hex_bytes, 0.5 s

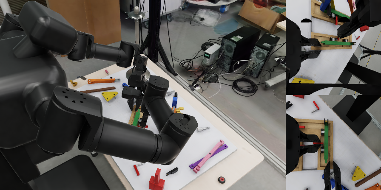R 1 935 760, -17 98 3, 21 1 98, 9. L -44 956 889, -10 87 -49, -98 1 21, 16. Camera 977, 0 70 72, 100 0 0

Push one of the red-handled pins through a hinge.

8038A88007F78007FAFFF800800800800800800FFF
